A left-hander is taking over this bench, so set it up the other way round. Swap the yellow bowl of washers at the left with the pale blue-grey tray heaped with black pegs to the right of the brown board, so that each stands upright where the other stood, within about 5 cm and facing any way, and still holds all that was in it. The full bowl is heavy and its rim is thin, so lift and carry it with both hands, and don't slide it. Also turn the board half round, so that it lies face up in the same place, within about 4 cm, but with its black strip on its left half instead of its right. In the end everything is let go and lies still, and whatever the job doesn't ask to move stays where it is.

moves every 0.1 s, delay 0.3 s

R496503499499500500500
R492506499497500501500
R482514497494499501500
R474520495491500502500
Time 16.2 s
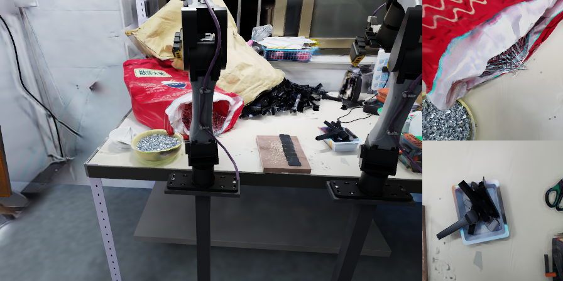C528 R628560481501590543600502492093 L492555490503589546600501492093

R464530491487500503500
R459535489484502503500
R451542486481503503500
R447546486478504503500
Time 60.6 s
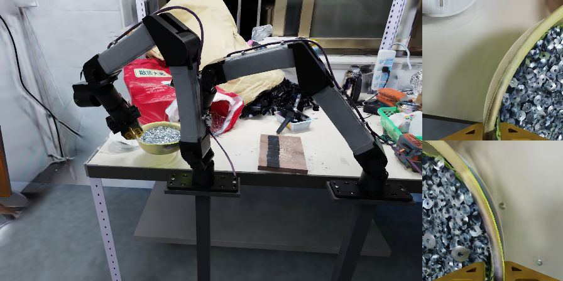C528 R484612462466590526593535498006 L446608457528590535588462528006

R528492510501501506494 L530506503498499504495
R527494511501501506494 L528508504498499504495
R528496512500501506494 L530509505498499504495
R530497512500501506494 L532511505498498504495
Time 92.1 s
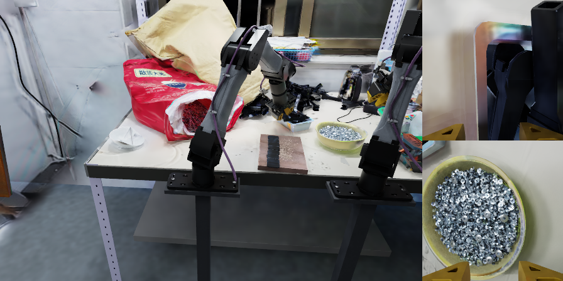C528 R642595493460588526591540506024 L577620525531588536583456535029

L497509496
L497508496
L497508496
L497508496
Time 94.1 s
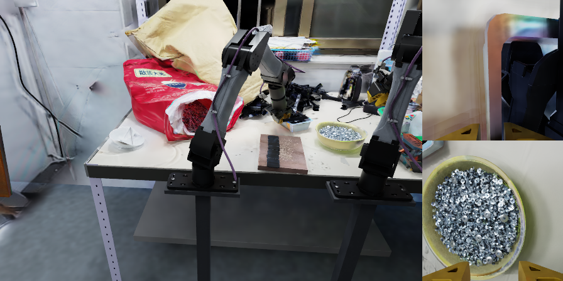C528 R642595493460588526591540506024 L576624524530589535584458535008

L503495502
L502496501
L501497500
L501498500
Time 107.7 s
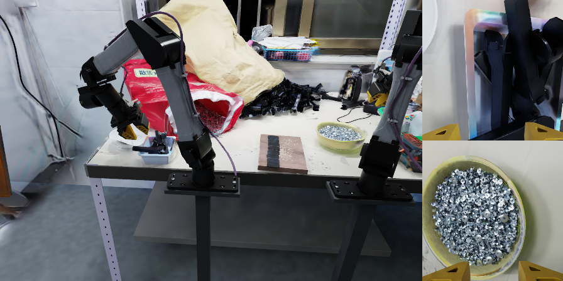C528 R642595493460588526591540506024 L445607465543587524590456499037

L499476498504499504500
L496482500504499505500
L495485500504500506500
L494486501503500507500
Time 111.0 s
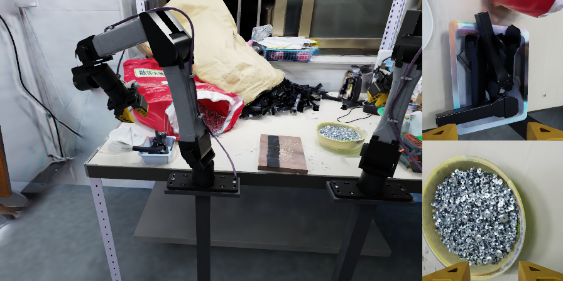C528 R642595493460588526591540506024 L446595463541586530591458497038

hold
hold
hold
hold
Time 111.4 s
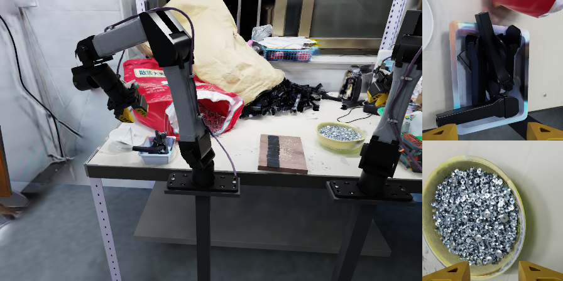C528 R642595493460588526591540506024 L446595463541586530591458497038

done
